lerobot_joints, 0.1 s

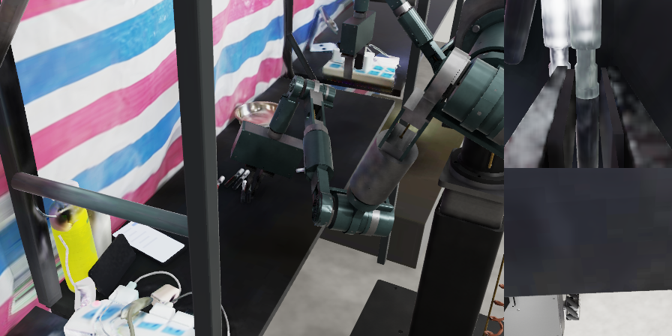R joints -70 74 101 -112 17 134 -4, 428 -419 138, 1 1 -100, -2 -100 -2, 80. L joints -111 -102 151 -81 7 100 5, 488 100 18, 31 13 -94, -85 -41 -34, 9. Camera -53 1131 816, 39 -75 -54, -88 -47 1
{"right_j1.pos": -70.1, "right_j2.pos": 73.7, "right_j3.pos": 101.4, "right_j4.pos": -112.5, "right_j5.pos": 16.9, "right_j6.pos": 133.9, "right_j7.pos": -3.7, "right_grip.pos": 100, "left_j1.pos": -111.1, "left_j2.pos": -102.4, "left_j3.pos": 150.8, "left_j4.pos": -80.8, "left_j5.pos": 7.2, "left_j6.pos": 99.7, "left_j7.pos": 4.5, "left_grip.pos": 11}

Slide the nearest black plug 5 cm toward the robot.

{"right_j1.pos": -70.1, "right_j2.pos": 73.7, "right_j3.pos": 101.4, "right_j4.pos": -112.5, "right_j5.pos": 16.9, "right_j6.pos": 133.9, "right_j7.pos": -3.7, "right_grip.pos": 100, "left_j1.pos": -110.3, "left_j2.pos": -100.5, "left_j3.pos": 152.2, "left_j4.pos": -84.5, "left_j5.pos": 6.4, "left_j6.pos": 100.0, "left_j7.pos": 7.6, "left_grip.pos": 6}
